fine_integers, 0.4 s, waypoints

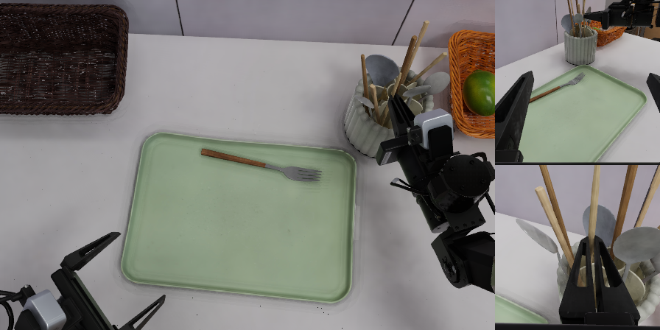R 443 -175 179, 94 32 -10, 32 -95 3, 4. L 169 171 235, 66 -75 5, -76 -66 2, 96. Camera 71 27 925, 33 2 -94, 5 -100 0
44250,-17529,17871,-21635,-3869,-19598,408,16937,17064,23500,16653,-7421,17389,9611

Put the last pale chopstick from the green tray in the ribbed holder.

44314,-17643,17617,-21693,-3868,-19565,0,16943,17040,23473,16596,-7385,17451,9644
